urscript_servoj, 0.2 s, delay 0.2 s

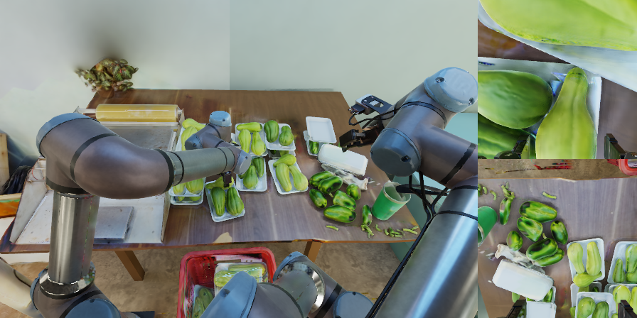R joints 44 -126 111 -94 -70 -40, 372 -370 420, 47 0 -88, 3 100 2, 88. L joints 52 -60 94 -120 -94 34, 563 17 54, -9 -3 -100, 94 33 -9, 74. Camera -128 -4 898, 69 -4 -72, -3 -100 3
servoj([0.7684, -2.2033, 1.9331, -1.6425, -1.2285, -0.6999]) # right
rq_move(0) # right
servoj([0.9091, -1.0516, 1.6408, -2.1005, -1.6340, 0.5896]) # left
rq_move(39) # left

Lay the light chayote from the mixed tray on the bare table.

servoj([0.9096, -1.0459, 1.6481, -2.1120, -1.6338, 0.5883]) # left
rq_move(38) # left
